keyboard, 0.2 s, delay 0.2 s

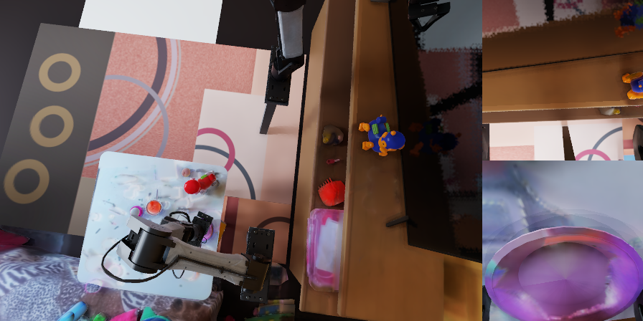R -156 1072 -115, 15 99 -7, 39 0 92, 98. L 408 499 433, 45 89 -9, -14 -3 -99, 98. Camera 1091, 0 99 17, 100 0 0

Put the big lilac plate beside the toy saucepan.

R> a1 r1
